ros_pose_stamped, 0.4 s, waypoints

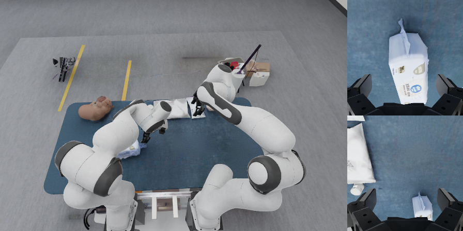R 453 -180 358, -1 34 -94, -100 -4 0, 81. L 362 131 206, -2 47 -88, -100 -5 0, 85. Camera -199 -46 1258, 56 -1 -83, -1 -100 1
right_pose: {position: {x: 0.4533, y: -0.1801, z: 0.3575}, orientation: {x: -0.712, y: 0.680, z: 0.124, w: 0.122}}
right_gripper: {position: 0.0806}
left_pose: {position: {x: 0.3621, y: 0.1310, z: 0.2064}, orientation: {x: -0.703, y: 0.669, z: 0.176, w: 0.166}}
left_gripper: {position: 0.0846}

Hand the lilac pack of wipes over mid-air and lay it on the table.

finished: true
